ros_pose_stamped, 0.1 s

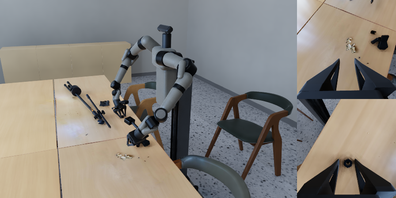R 296 -208 13, -25 43 -87, 86 51 0, 42. L 397 424 136, 32 -56 -77, -87 -49 -1, 40. Base. Camera 704 1616 832, -30 -89 -34, -95 32 0
right_pose: {position: {x: 0.2961, y: -0.2085, z: 0.0130}, orientation: {x: -0.481, y: -0.838, z: -0.128, w: 0.224}}
right_gripper: {position: 0.0422}
left_pose: {position: {x: 0.3965, y: 0.4245, z: 0.1362}, orientation: {x: 0.812, y: -0.474, z: 0.296, w: 0.169}}
left_gripper: {position: 0.0405}
base: {forward: 0.0000, left: 0.0000, turn_left: 0.000}

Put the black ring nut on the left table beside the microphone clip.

right_pose: {position: {x: 0.2972, y: -0.2085, z: 0.0119}, orientation: {x: -0.482, y: -0.837, z: -0.129, w: 0.224}}
right_gripper: {position: 0.0362}
left_pose: {position: {x: 0.3964, y: 0.4245, z: 0.1363}, orientation: {x: 0.812, y: -0.473, z: 0.296, w: 0.168}}
left_gripper: {position: 0.0412}
